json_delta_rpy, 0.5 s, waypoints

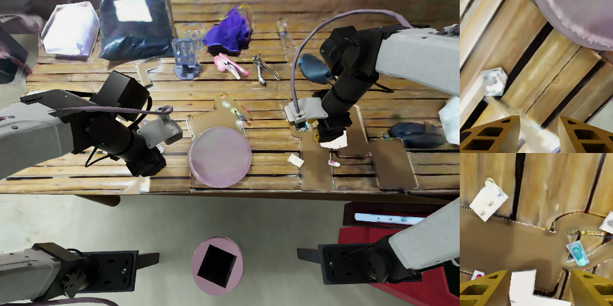R 311 -225 537, -8 12 -99, 98 17 -6, 43. L 241 172 532, 9 -18 -98, -80 -61 4, 28. Camera 49 1 1037, 37 -2 -93, -3 -100 1

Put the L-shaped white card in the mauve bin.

{"right": {"position": {"x": 5.4, "y": -57.7, "z": 18.2}, "rotation": {"roll": -7.2, "pitch": -4.1, "yaw": -7.4}, "grip": 0.49}, "left": {"position": {"x": 56.5, "y": 48.2, "z": 0.8}, "rotation": {"roll": 3.3, "pitch": 2.4, "yaw": 13.7}, "grip": 0.34}}
